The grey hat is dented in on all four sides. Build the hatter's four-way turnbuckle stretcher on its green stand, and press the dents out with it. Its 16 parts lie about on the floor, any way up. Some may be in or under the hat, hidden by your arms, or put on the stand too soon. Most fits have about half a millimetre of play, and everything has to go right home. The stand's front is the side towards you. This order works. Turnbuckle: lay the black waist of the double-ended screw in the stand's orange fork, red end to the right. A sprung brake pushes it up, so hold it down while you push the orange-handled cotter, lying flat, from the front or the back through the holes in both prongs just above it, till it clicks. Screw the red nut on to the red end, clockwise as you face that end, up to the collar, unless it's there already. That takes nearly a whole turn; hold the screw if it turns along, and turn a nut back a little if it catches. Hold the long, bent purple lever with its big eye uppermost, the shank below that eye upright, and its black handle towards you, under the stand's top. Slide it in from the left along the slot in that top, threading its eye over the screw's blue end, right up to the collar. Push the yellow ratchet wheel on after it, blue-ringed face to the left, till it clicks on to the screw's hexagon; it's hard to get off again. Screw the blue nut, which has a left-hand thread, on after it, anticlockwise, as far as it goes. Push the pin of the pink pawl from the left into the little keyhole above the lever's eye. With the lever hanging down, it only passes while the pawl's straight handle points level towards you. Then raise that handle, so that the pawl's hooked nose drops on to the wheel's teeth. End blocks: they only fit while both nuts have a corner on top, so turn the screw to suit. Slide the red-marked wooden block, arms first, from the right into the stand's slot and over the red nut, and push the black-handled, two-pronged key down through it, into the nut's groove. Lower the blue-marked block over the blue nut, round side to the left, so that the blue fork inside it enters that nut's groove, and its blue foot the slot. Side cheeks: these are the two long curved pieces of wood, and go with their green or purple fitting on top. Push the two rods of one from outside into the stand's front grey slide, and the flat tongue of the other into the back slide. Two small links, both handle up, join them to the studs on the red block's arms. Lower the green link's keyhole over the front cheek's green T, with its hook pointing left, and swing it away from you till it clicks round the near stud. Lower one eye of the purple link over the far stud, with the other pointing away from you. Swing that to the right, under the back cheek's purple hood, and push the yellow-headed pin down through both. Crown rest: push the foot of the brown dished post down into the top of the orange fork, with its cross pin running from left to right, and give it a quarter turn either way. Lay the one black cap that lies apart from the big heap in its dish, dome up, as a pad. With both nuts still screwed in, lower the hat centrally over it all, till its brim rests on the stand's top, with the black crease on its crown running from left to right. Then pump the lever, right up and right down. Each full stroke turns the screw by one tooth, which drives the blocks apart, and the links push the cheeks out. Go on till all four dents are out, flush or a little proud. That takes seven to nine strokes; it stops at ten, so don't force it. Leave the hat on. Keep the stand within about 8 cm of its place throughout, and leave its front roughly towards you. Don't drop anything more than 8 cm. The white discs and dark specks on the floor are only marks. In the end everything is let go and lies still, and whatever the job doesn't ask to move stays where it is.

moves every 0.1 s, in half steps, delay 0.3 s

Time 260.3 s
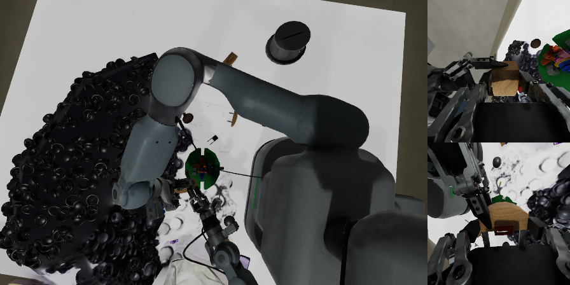C583 R471719235536593498411534471084e483603303 L473715239452521585536593497047e556668103

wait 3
L501498502501500502514
L501498502501500502509
L500498500501500502507
L501504497
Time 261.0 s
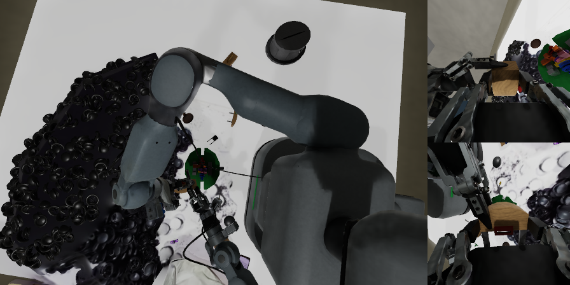C583 R471719235536593498411534471084e483602303 L473715239452521585535593497048e556668103

L501504497
L502504499
L510500482
L517498470
L516498469
L509502477
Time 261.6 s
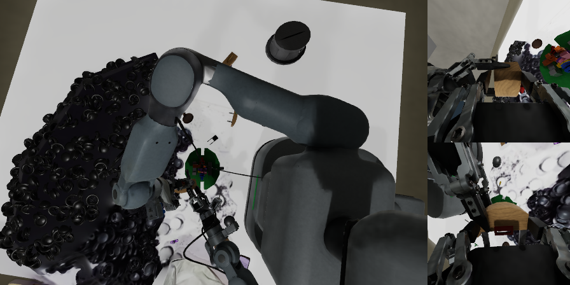C583 R471719235536593498411534471084e483602303 L474714239452519585534594498056e556667102

L506502480
L506502480
L504502481
L505504482
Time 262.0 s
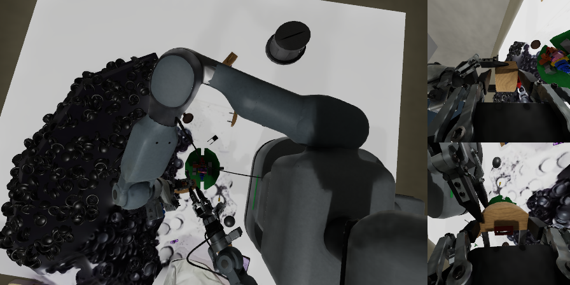C583 R471719235536593498411534471084e483603303 L477713235452519586534594499056e557662099

L505506482
L507512481
L505510482
L501512487
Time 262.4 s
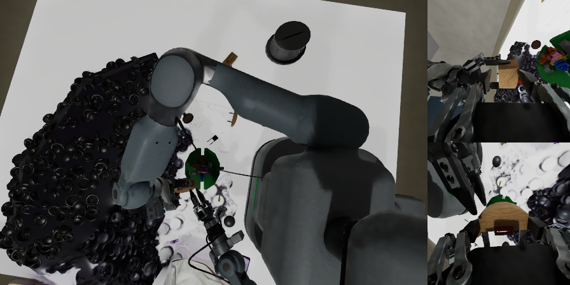C583 R471720235536593498411534471084e483603303 L478711232452518586534594499056e557659097

L499512491
L500512493
L500514493
L498514494
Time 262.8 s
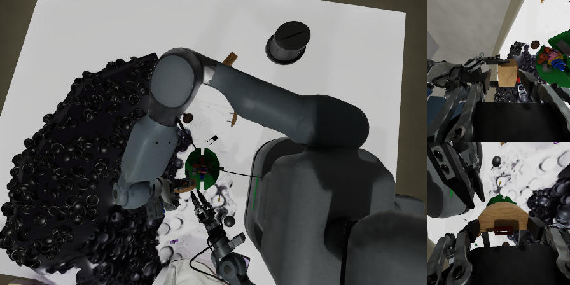C583 R471720235536593498411534471084e483603303 L479711231452518586534594499056e557656095

L498514494
L499514491
L500514493
L498514494
L498514494
L498514494
L498514494
L500514493
L498512494
L500508496
L500508496
L500508496
L500508496
L500508496
L500506496
L501504497
L501504497
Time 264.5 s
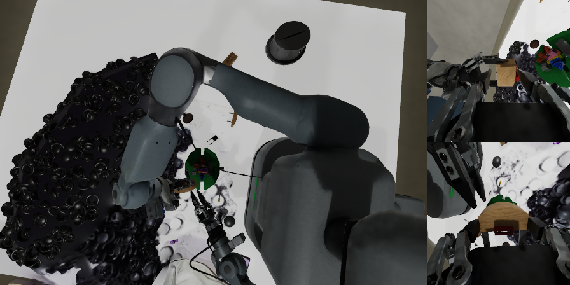C583 R471719235536593498411534471084e483602303 L479711230452519585534594499056e557656095

hold
R503498512496484500490 L501508502498500497500
R506498525494468502490 L504514502495500496500
R509500532494464502490 L503514505495500496500
R512502530494462502490 L505514508497500495500
R510502531494462502490 L505512508497500495500
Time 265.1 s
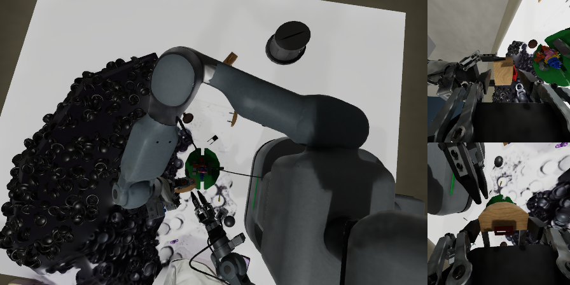C583 R471719236536593499413533463084e483602304 L479713230452521585536593497056e557656095

R511500529494462502490 L507514507497502495500
R509502530494464502490 L505514508498502497500
R510502531496464500490 L505516508497500495500
R510504531496464500490 L506520506496500493500
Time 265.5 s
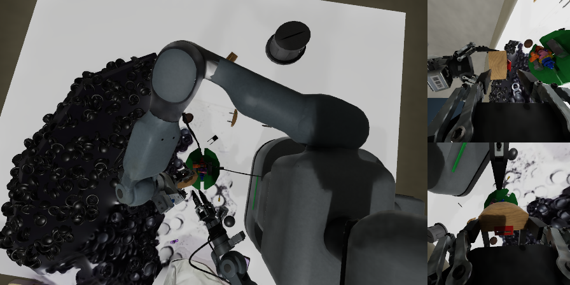C583 R472719242534594504426529439084e484599305 L480717231453526584539592494056e557658096

R511506529494462502490e507502519 L504516507497502495500
R511510529494462502490e508504521 L505514508497502495500
R516512525493462500490 L504518507497500495500
R514518526493462500490 L504518507497500495500
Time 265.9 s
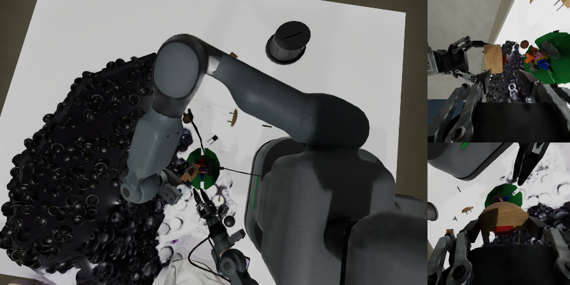C583 R473719249531595509445525420084e485597307 L481720232454529584542590491056e557660097

R511520529493464500490 L506520506497500495500
R510520527493464500490 L506518506497500495500
R513522527493464500490 L506518506496502493500
R514522526493464500490 L503518505496502493500
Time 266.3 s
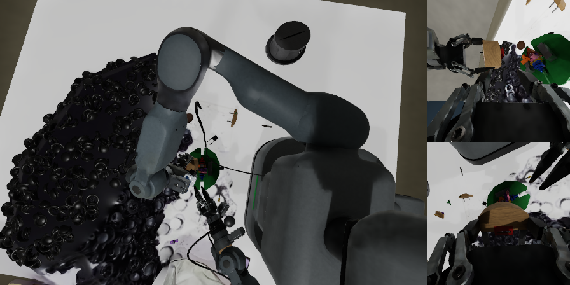C583 R475722254527595512469521407084e486598311 L482723234456533584545589489056e556661098

R517522527493462500490 L504518507495500496500
R517522527493462500490e514520534 L507518507495500496500
R519522526493464500490e516522537 L507518507497502495500
R518522522490464499490 L503518505497502495500
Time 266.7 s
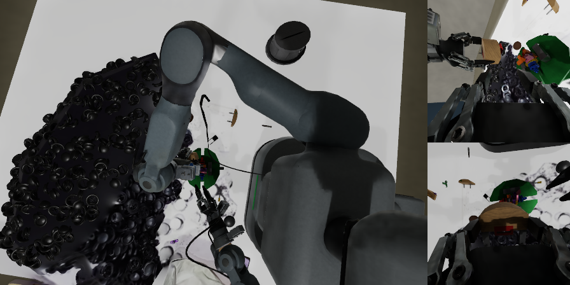C583 R475726260522596514496515401084e488598315 L483726235458537583548586486056e556663099

R518520522490462499490 L503520505497500495500
R519522526493464500490 L504518507497500495500
R520522525494464499490 L506518506496500493500
R519522526493464497490 L504518507494500494500
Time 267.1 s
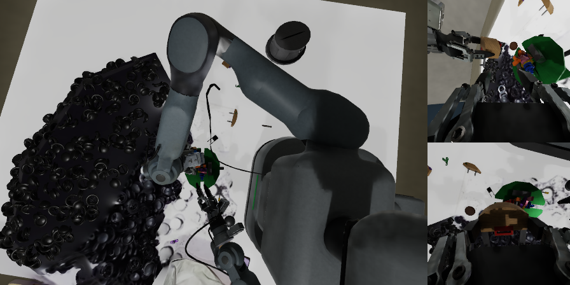C583 R477729266516598514523510403084e491601321 L484730236460540582551584484056e556665101

R518522524492464498490e515496519 L504518507495502496500
R518522524492464498490e506470501 L507516507497502495500
R518518529494462499490 L506518506497500495500
R516520533496462500490 L504518507497500495500
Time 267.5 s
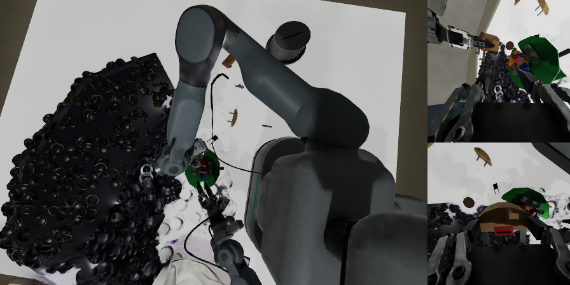C583 R478734272512598513548506413084e495603327 L485733237462544581554582481056e556667102

R519524530494464499490e504478500 L506520506497502495500
R519528530494464499490e506484501 L503518505497500495500
R516530530494464499490 L506518506494500494500
R519534530493464497490 L506518506494502494500
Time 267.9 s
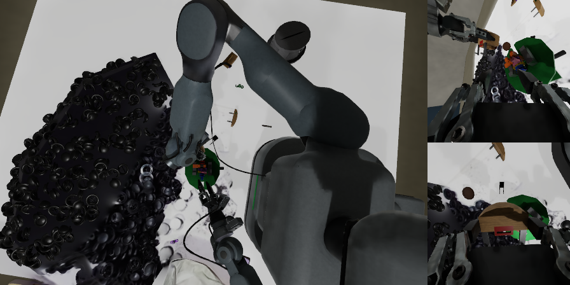C583 R480738277507599511571503429084e497599328 L486737239464548580557579478056e555670104

R519538530493464500490e491484482 L505516508497502495500
R519540530493466500490e480476465 L504518507497500495500
R516538537496464498490 L506518506497500495500
R515540538496464498490 L505516504497500495500
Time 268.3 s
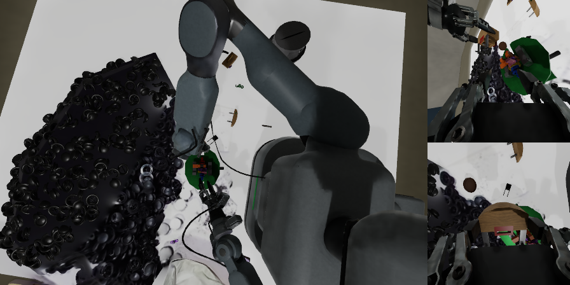C583 R481744282503600507587501451084e498597328 L487740240467552579559577475056e555672106

R514540534496464500490 L505516504
R514526522497480499490e488502484 L502510503
R513524518499482498490e487504482 L504510502498502497500
R506526517497476499490 L502508503
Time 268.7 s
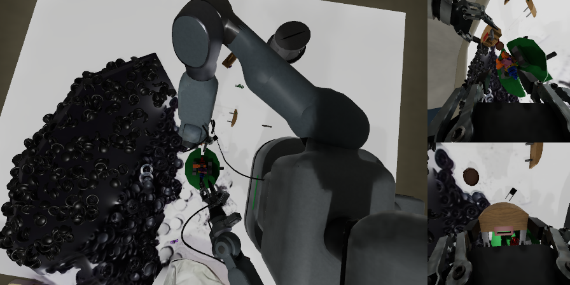C583 R483752288500600502597500477084e495595324 L488743241468554578562574474056e554673107

R512528519497478499490 L502506503
R510518505499488498490 L504508502498500497500
R507508493 L503506501
R503504486 L501504502
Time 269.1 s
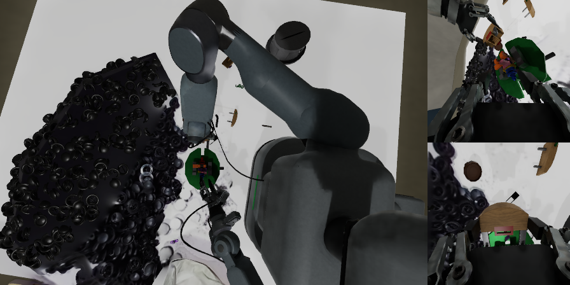C583 R484757290499600499600500493084e493596322 L488745242470555578563573473056e554674108

R504506488502498499490 L502504503
R504506488 L501504502
R504504488499496498490 L501504502
R502504489 L503504501
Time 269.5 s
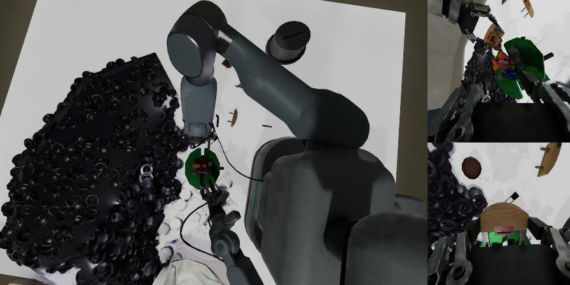C583 R485758289500600499600500496084e492597321 L488746242470556577564572472056e554675109

R503504493
R503504498
R504502502
R504502502
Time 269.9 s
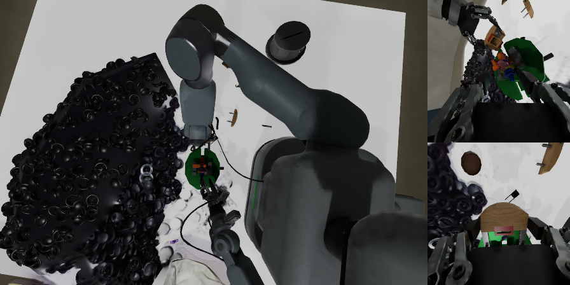C583 R485759287500600499600500498084e491598319 L488746242470556577564572472056e554675109

R504502502
R504502502
R504502502
R503502501
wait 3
R503500493
R504500488
R504498483501500502490
R504500483
R505502482
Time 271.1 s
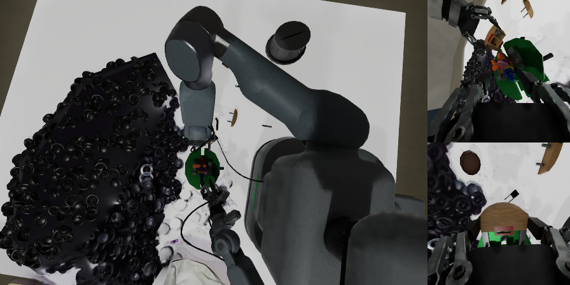C583 R485759286501600499600499498084e490599319 L489746242470556577564572472056e554675109

R502502485
R500500486
R499500491
R500500496
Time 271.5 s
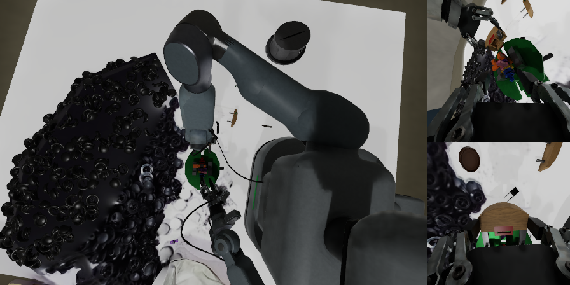C583 R486759284500600500600500498084e490600318 L489746242470556577564572472056e554675109

hold
hold
hold
R501500497
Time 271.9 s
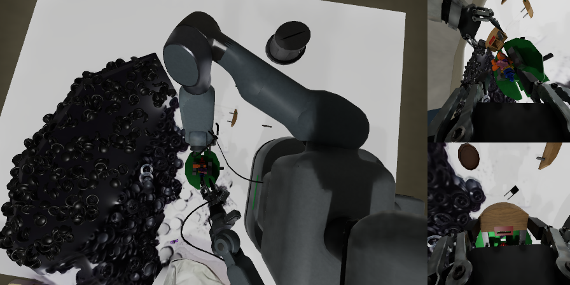C583 R485759282500600500600500498084e489600317 L489746242470556577564572472056e554675109

R500500493
R501500490
R500500488
R500498486
R499498484
R498498482e502506506
R499498484e503506508
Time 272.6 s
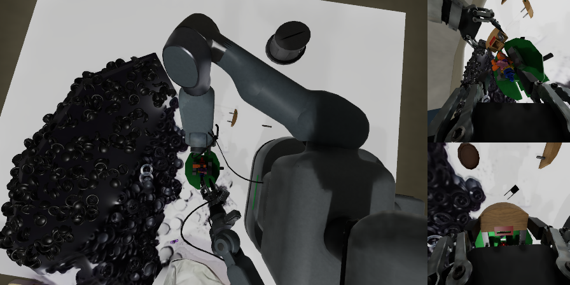C583 R486759282500600500600500498084e489601317 L489746242470556577564572472056e554675109

R499498491
R500498493
R500498493
R500498493
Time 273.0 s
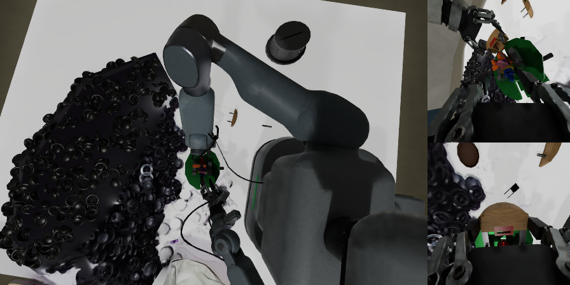C583 R485759280500600500600500498084e489601317 L489746242470556577564572472056e554675109

R500498493
R500498493
R498498494
R500498496
R500498496
R500498496
R500498496
R500498496
R500496496
R501494497
R498494497
R494496499
R496498500
R496500500
R496500500
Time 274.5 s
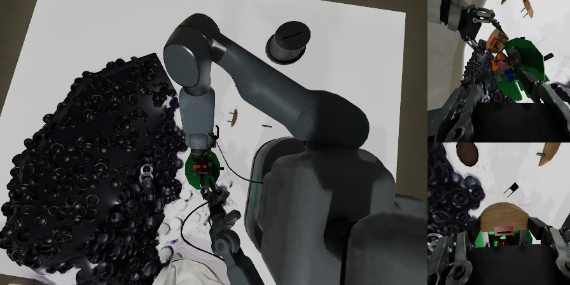C583 R486759280500600500600500498084e489601317 L489746242470556577564572472056e554675109

R498498501
hold
R498496501
R496496500
R494496502
R492498503
R489500502
R494502502
R497502502
R498498501
R498496501
R497494499
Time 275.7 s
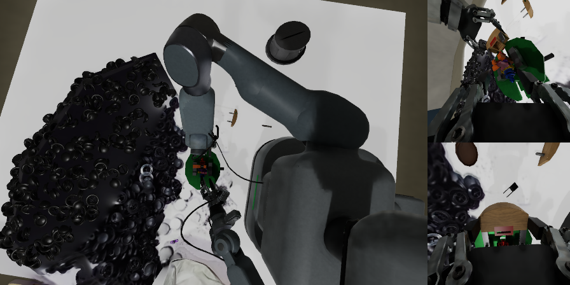C583 R486759280501600500600499498084e489601317 L489746242470556577564572472056e554675109

R494492502
R490494504
R489496505
R490500504
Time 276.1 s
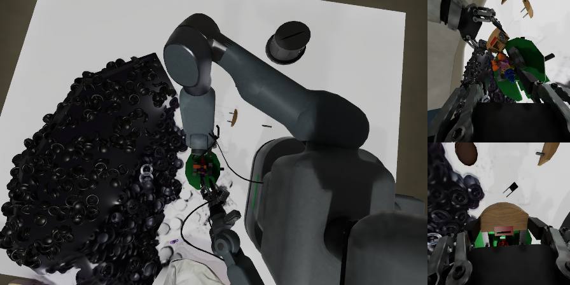C583 R486759279500600499600500498084e489601317 L489746242470556577564572472056e554675109

R492500505
R493500504
R492500503
R492500503
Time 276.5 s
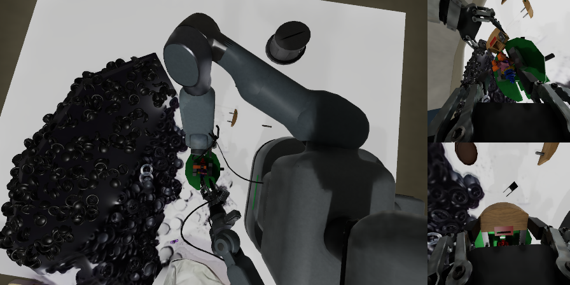C583 R486759279501600499600499498084e489601317 L489746242470556577564572472056e554675109

R492498503
R492498503
R492498503
R492498503
R492498503
R492498503
R492498503
R494500502
R494500502
R496500500
R496500500
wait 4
R498500497
R498500494
R500500496
R500500496
R500500496
R500500496
